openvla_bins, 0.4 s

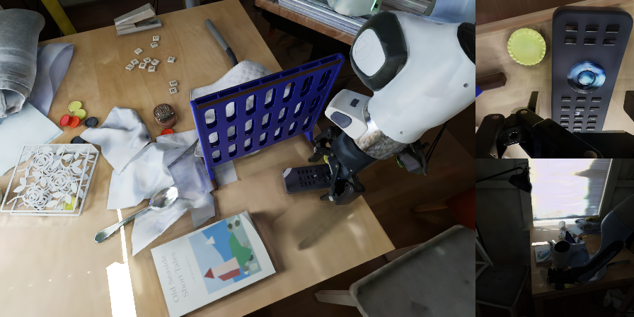R 174 46 564, -27 48 83, 14 88 -46, 88. Camera 535, 0 -47 -88

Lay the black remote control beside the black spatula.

127 129 127 128 128 128 244
